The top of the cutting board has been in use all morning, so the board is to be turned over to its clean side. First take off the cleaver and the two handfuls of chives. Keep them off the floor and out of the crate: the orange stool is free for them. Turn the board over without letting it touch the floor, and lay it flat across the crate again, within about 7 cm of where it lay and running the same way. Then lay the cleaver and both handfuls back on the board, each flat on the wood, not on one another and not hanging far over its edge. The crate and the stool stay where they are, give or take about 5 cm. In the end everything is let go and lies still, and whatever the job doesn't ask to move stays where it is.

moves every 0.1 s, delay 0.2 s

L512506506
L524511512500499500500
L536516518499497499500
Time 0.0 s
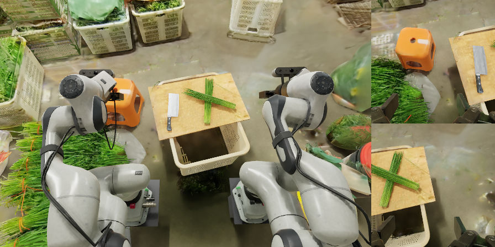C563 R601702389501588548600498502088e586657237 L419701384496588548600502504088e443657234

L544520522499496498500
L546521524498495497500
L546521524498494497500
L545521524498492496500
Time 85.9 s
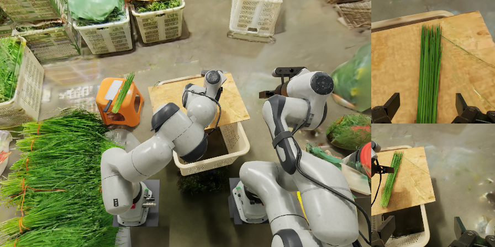C563 R601702389501588548600498502088e586657237 L542778448508591541600493495084e498665325

L497523505500504508500
L496523505500504508500
L496522505500505508500
L496522505500505508500
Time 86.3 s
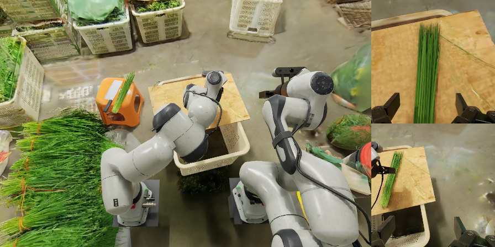C563 R601702389501588548600498502088e586657237 L543779448508591541600493496084e499666326

L496521505500504507500
L496518505500502505500
L496512504500501503500
L497505503
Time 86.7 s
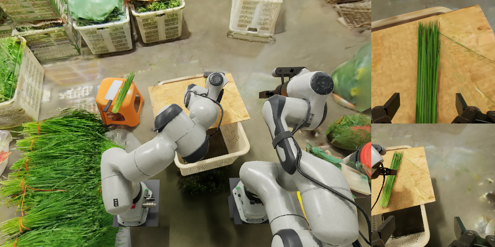C563 R601702389501588548600498502088e586657237 L542783448504591541600499492084e501668326

hold
L500496499
L501496497
L501497496
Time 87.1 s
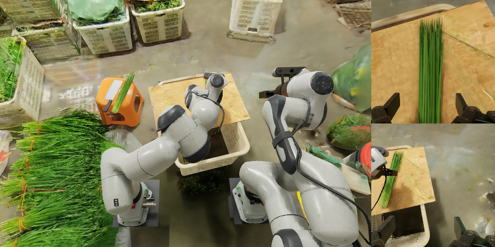C563 R601702389501588548600498502088e586657237 L541785450503591542600501492084e502671327

L501497495
L500498495
L500498495
L499499496
L497500497
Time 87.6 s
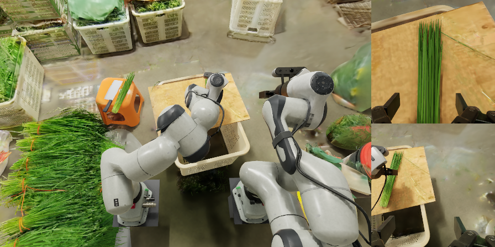C563 R601702389501588548600498502088e586657237 L542785450504591541600500491084e502671327

L497501497
L497501498
hold
hold
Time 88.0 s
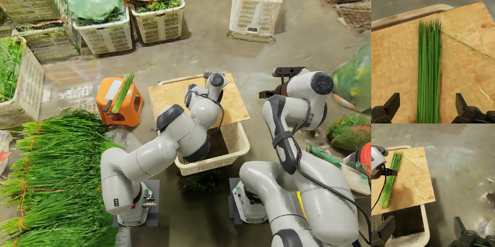C563 R601702389501588548600498502088e586657237 L542785449504591540600500492084e501670327

hold
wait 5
L501511503
L501521504
L500523504
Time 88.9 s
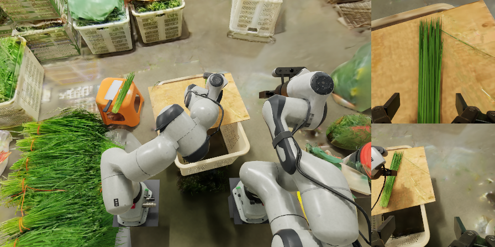C563 R601702389501588548600498502088e586657237 L542785449504591541600500492084e501670327

L498526506
L498526508
L500525509
L501523509
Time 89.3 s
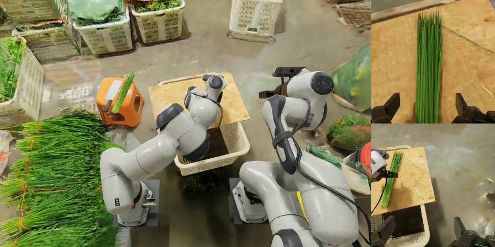C563 R601702389501588548600498502088e586657237 L541790448504592540600499492084e501672329

L503518510
L503516510
L504515510
L504515510
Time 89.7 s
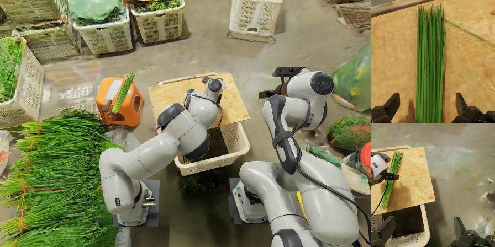C563 R601702389501588548600498502088e586657237 L541795448504592540600500492084e502674330

L503516509
L503517509
L503514509
L503512510
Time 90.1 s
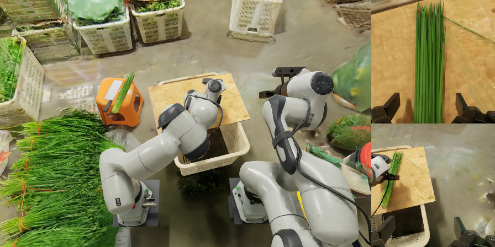C563 R601702389501588548600498502088e586657237 L541797448504592540600500491084e502675331

L503509510
L503508509
L503507509
L502507508
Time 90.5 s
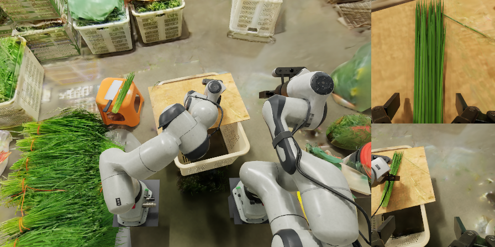C563 R601702389501588548600498502088e586657237 L541798448504592540600500491084e502676332

L502507508
L502506506
L501504503
hold
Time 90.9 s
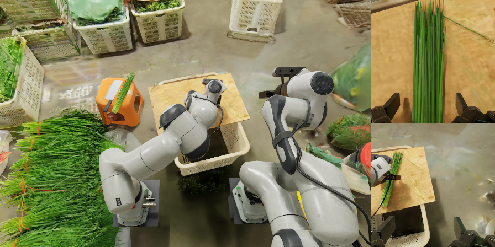C563 R601702389501588548600498502088e586657237 L541800450503591541600500491084e503678332

hold
L500497499
L499496499
L499497499
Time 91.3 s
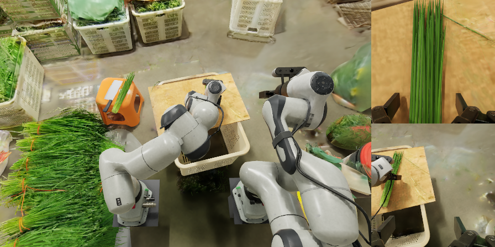C563 R601702389501588548600498502088e586657237 L542801450504591541600500492084e503680333

L498497499
L498497498
L499498498
L499498497
L500498497
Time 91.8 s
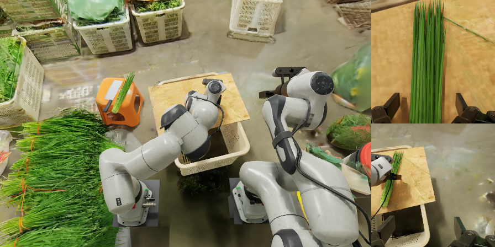C563 R601702389501588548600498502088e586657237 L542800451504591541600500492084e503680333

L500498497
L499499497499500501460
L499499497499500501460
L499500497499500501460
L498501496499500501460
L500501496499500500460
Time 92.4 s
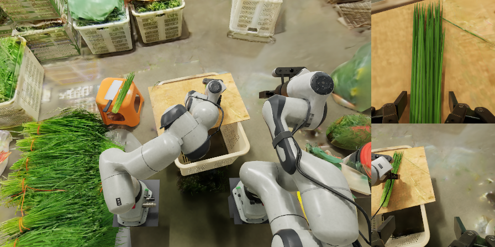C563 R601702389501588548600498502088e586657237 L542800451504591541600500492051e503679333

L500502497499500500460
L500502497499500500460
L500502497499500500460
L500502497
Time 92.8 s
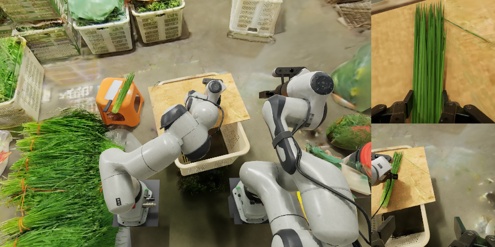C563 R601702389501588548600498502088e586657237 L542799451503591541600500492045e503679332

L500502497
L500502497
L500502497
L499488497
L498474498
L489462500
L481451506
L467451512
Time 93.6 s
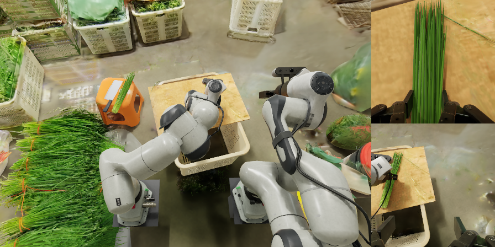C563 R601702389501588548600498502088e586657237 L542798448504592538600499492045e502676332

L458456515503501501490
L451466516503501501490
L449474517503501501490
L448480520504501500490
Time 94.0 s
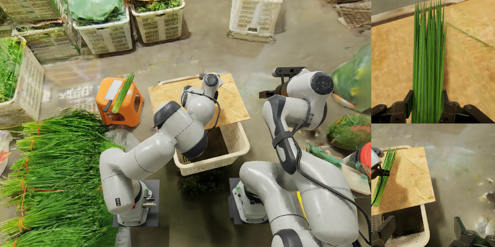C563 R601702389501588548600498502088e586657237 L532787449503593538600500492045e498668331

L449483523505501500490
L451485523505502500490
L453487523505502499490
L454487523505502499490
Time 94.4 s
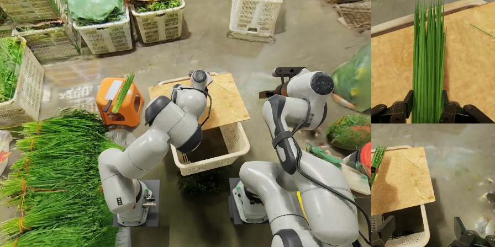C563 R601702389501588548600498502088e586657237 L517785451502593537600501492045e492662333

L453486524505502498490
L453486524505501498490
L452485525505501498490
L452485525505501498490
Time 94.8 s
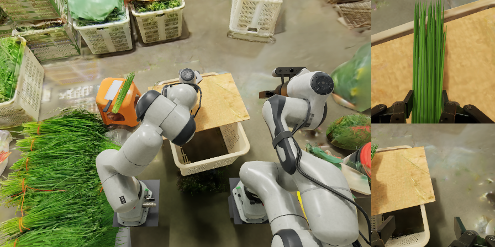C563 R601702389501588548600498502088e586657237 L502786454502593537600501490045e485659338

L452485525505501498490
L452486525505501498490
L451486525505500498490
L451487525506500499490
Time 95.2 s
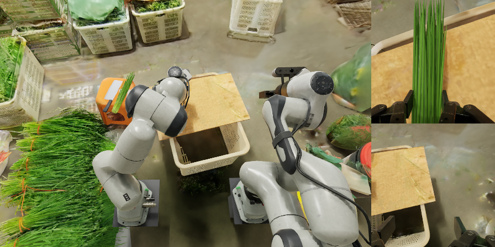C563 R601702389501588548600498502088e586657237 L488786457503593536599501489045e477656343

L450487525506500499490
L450487525506500499490
L450487525506500498490
L449487525506499498490
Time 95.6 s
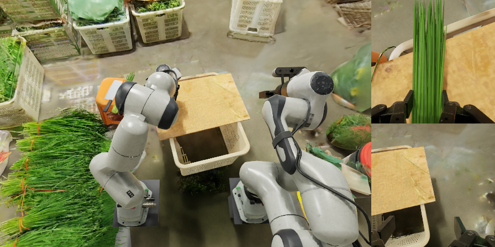C563 R601702389501588548600498502088e586657237 L474787460504593536599501487045e469655347

L447487525506499498490
L446487525505499499490
L446487526505499499490
L446487526506499499490
